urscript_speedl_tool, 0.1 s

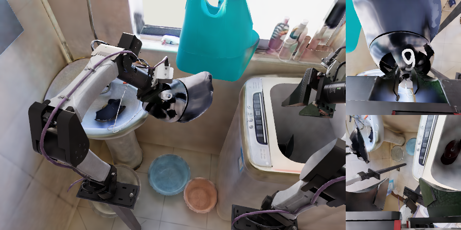R 364 519 414, -44 72 54, 85 53 -1, 77. L -46 581 507, 75 66 4, -8 16 -98, 28. Camera 1288, 0 80 59, 100 0 0

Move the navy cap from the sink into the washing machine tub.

speedl(in_tool([-0.023, -0.117, 0.011, 0.34, 0.12, 0.16]), a=5) # right
rq_move(26) # right
speedl(in_tool([0.087, -0.025, 0.071, -0.17, 0.20, 0.48]), a=5) # left
rq_move(255) # left
